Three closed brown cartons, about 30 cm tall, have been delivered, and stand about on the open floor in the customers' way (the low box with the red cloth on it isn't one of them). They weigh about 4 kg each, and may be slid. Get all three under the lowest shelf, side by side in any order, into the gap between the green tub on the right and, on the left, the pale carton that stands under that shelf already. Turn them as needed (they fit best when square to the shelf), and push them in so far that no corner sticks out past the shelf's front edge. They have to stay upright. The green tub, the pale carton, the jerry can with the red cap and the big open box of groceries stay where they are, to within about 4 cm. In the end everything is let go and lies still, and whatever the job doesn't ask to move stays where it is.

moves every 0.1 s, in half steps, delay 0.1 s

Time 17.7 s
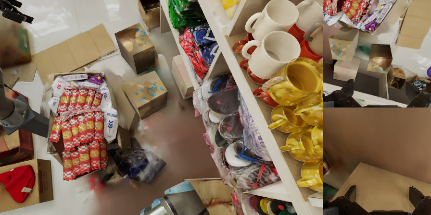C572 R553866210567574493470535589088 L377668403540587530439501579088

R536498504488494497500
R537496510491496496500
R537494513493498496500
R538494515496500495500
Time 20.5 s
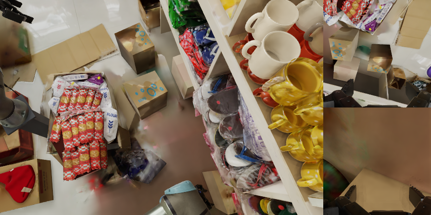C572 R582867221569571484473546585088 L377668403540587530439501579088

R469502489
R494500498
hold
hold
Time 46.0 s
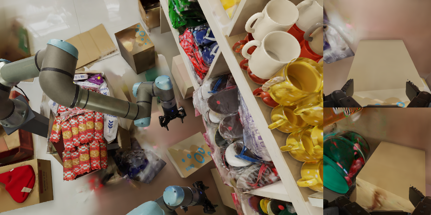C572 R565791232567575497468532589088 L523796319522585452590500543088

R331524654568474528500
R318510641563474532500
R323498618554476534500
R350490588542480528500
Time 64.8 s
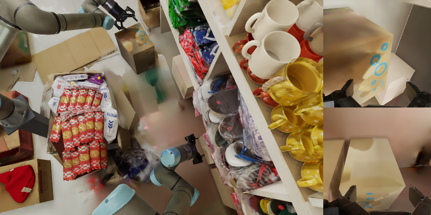C572 R556791291556579526470489595088 L456792489568569474572444541088

L419498568510496492500
L464498529
L491500506
hold
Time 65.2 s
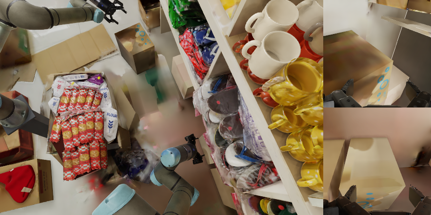C572 R556791291556579526470489595088 L442791501571567479569439539088

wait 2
L501518503
L507566512
L514630522
L516688523
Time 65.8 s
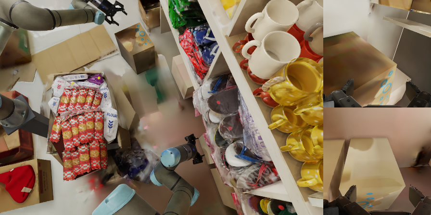C572 R556791291556579526470489595088 L443802503571567479569439539088

L508724513
L499736497
L489720483
L487680477
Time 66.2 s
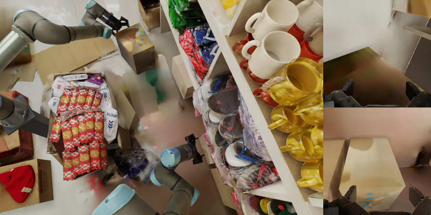C572 R556791291556579526470489595088 L444838504571567479569439539088

L487616480
L495552489
L499512497
hold
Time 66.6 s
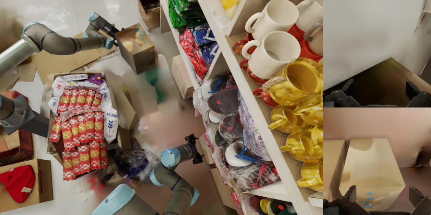C572 R556791291556579526470489595088 L442858501571567479569439539088

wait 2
L507500490
L513502477
L514500476
L513494484
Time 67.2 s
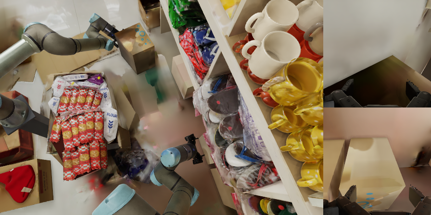C572 R556791291556579526470489595088 L443859498571567479569439539088

L511496491
L512498489
L512498489
L511500488
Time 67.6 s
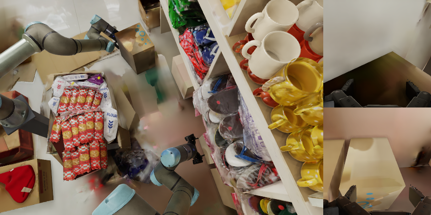C572 R556791291556579526470489595088 L445859495572567479569439539088

L516498479497502501500
L519498472
L520498466496502502500
L522498467
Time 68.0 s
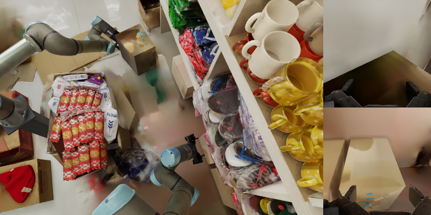C572 R556791291556579526470489595088 L447859492571567478569439539088

L521498468498502503500
L521498468
L519498467497502501500
L521498468
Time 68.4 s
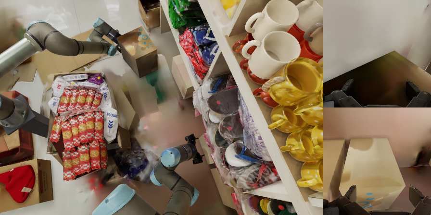C572 R556791291556579526470489595088 L450859486570568477570441540088

L521498468496502502500
L528498458
L532498452496502502500
L534496453
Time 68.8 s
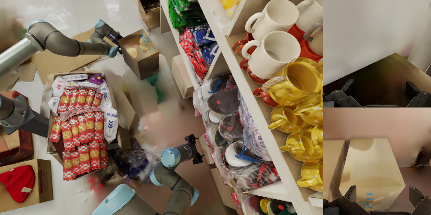C572 R556791291556579526470489595088 L450860484569568476571442540088

L541496441495502504500
L530498462
L540496443495502504500
L524496468
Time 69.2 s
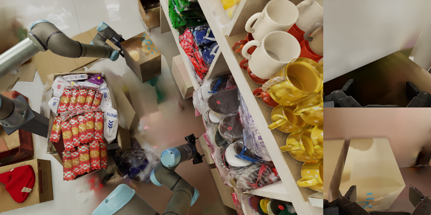C572 R556791291556579526470489595088 L456861476568569474572444541088

L520498470496502502500
L519498467
L519498467496502502500
L519498467498502503500
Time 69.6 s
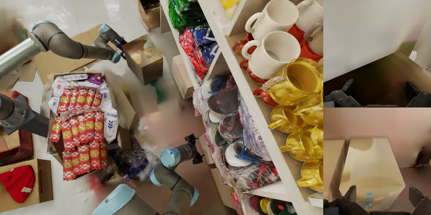C572 R556791291556579526470489595088 L458861471567569473573446542088

L521498468497502505500
L522498467
L519498467495500504500
L519498467
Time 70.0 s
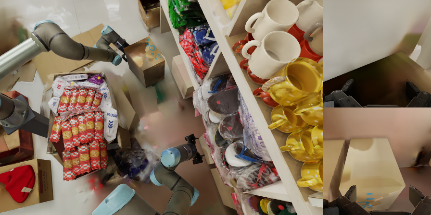C572 R556791291556579526470489595088 L461861466565570471575448542088

L519496467496502502500
L521496468498502503500
L521498468
L519498467497500505500
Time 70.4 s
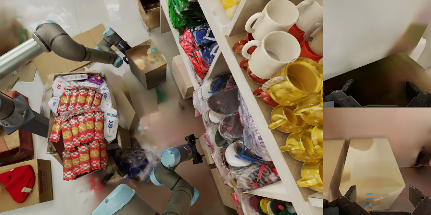C572 R556791291556579526470489595088 L464861461563571469576451543088

L519498467
L519498467495502504500
L521498468
L519498467496502502500
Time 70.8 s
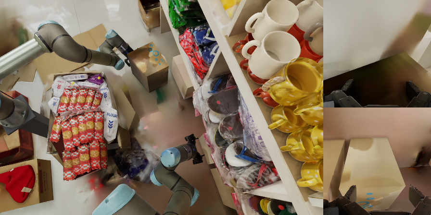C572 R556791291556579526470489595088 L467862456562572468577454544088

L520496466498502503500
L519496467
L528498458497502505500
L522498467
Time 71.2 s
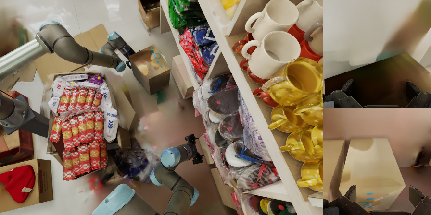C572 R556791291556579526470489595088 L470862450560573467578456544088

L521498468495500504500
L519498467
L520496466495502504500
L519496467
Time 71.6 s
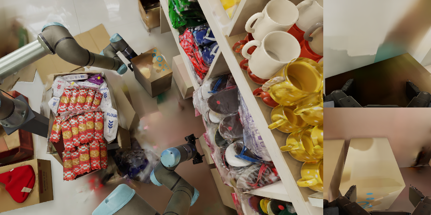C572 R556791291556579526470489595088 L473862445558573465579459545088

L519496467497502505500
L525496459497502505500
L520498466498502503500
L520498470496500502500
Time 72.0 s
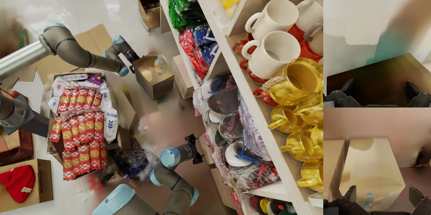C572 R556791291556579526470489595088 L476862440556574463580461545088

L521498468
L522496464495502504500
L530500451494500506500
L529500449494502506500
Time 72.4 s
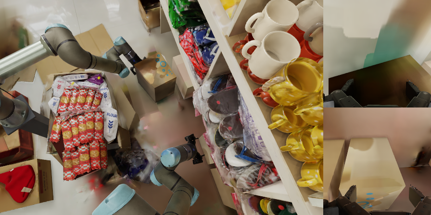C572 R556791291556579526470489595088 L477863438556574463580462546088

L539500437493502507500
L520498466
L520498470498500503500
L520498466498502503500
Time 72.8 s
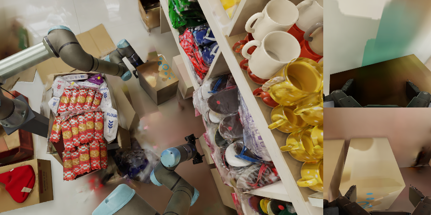C572 R556791291556579526470489595088 L481863430553575460582466546088

L527500456497502505500
L515498474
L514496478
L515496474
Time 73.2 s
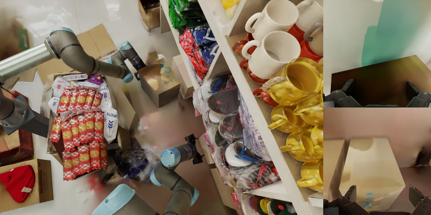C572 R556791291556579526470489595088 L484863425551575459583469546088

L519498467497500501500
L520498466
L522498467498500503500
L514500476
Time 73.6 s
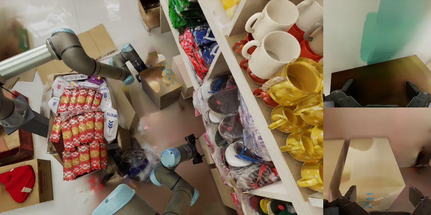C572 R556791291556579526470489595088 L487863421551575458583470547088

L515500469
L521502461498500503500
L528498454
L534500446499502504500
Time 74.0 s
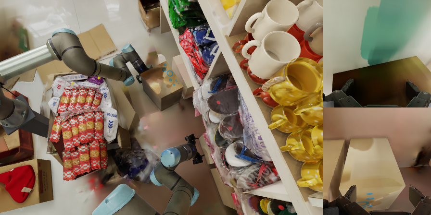C572 R556791291556579526470489595088 L488863417550575458583471548088

L520500463
L512502479
L515498474497500501500
L522500464
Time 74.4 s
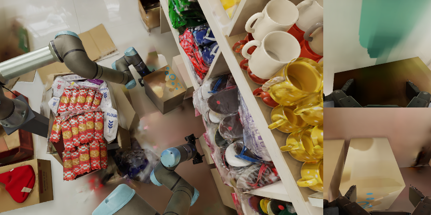C572 R556791291556579526470489595088 L492864412549576457584473547088

L519500464498500503500
L529498452
L535498447
L532496452
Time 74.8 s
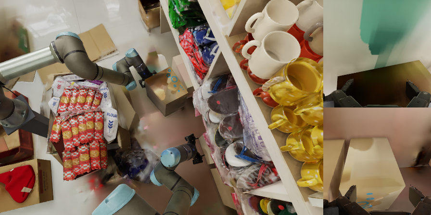C572 R556791291556579526470489595088 L492864410548576457584474548088

L532498452497502501500
L514502471
L517502468498500503500
L518500462
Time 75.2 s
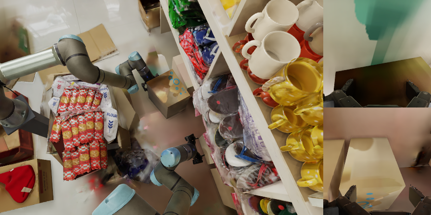C572 R556791291556579526470489595088 L497864402547576456584475548088

L518500466498500503500
L513498477
L514498476
L523494465499502502500
